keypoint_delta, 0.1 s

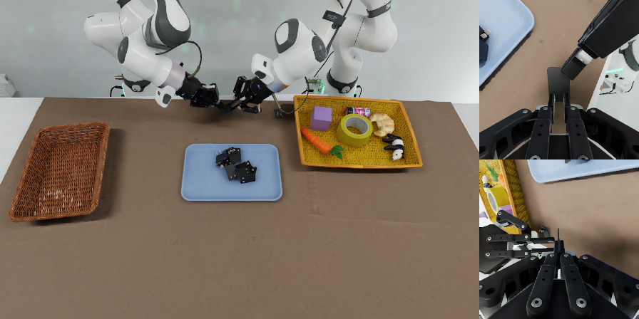R -46 745 758, 74 67 10, -68 72 17, 2. L 0 758 772, -65 75 13, -45 -53 72, 15. Camera 868, 2 81 58, 100 -2 0

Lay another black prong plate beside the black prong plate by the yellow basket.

R500500500515484496485516504 L500500500506507490493493510
